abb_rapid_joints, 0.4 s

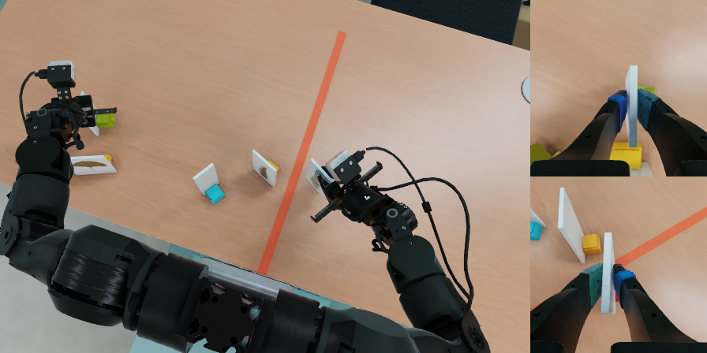R joints 20 41 -51 82 35 24 -9, 300 -60 136, 43 71 -56, 84 -53 -3, 5. L joints -4 -48 -3 58 -48 -2 39, 293 450 114, 51 23 -83, 39 -92 -2, 5. Camera 21 -35 1050, 25 8 -96, 31 -95 0
T_ROB_R: MoveAbsJ [20.3,41.2,-51.3,81.9,34.9,24.1,-9.2], vmax, fine, tool0;
T_ROB_R: g_MoveTo 5.2;
T_ROB_L: MoveAbsJ [-3.6,-47.9,-3.4,58.1,-48.4,-2.5,39.2], vmax, fine, tool0;
T_ROB_L: g_MoveTo 4.8;

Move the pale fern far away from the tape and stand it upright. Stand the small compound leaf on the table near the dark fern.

T_ROB_R: MoveAbsJ [20.1,41.2,-51.3,82.1,35.2,23.9,-9.4], vmax, fine, tool0;
T_ROB_R: g_MoveTo 0.0;
T_ROB_L: MoveAbsJ [-3.2,-48.0,-4.0,58.8,-48.6,-2.0,39.2], vmax, fine, tool0;
T_ROB_L: g_MoveTo 0.0;
